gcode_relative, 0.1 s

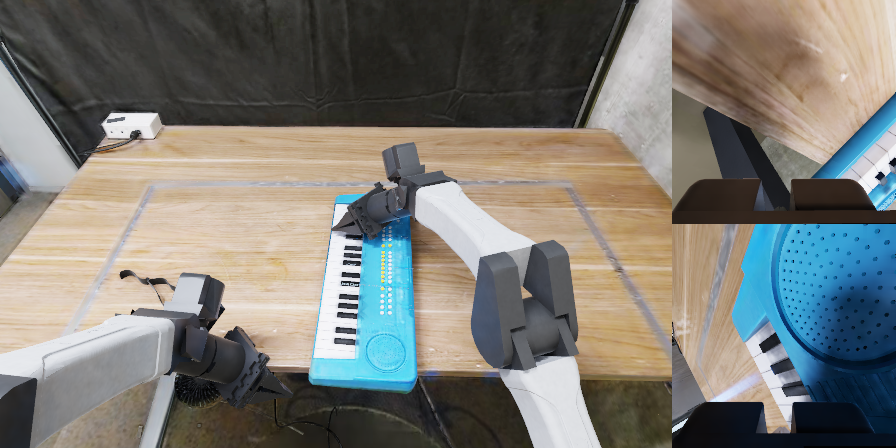R 569 36 49, 41 59 -69, -52 -48 -71, 0. L 247 109 24, 17 -52 -84, 65 -58 49, 0. Camera 29 25 621, 69 2 -72, 1 -100 -1

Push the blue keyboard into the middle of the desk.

T1 G91 G1 X0.0 Y0.0 Z-0.6
T2 G91 G1 X-0.1 Y0.4 Z-1.4 A0.1 B0.6 C0.0 S0.0
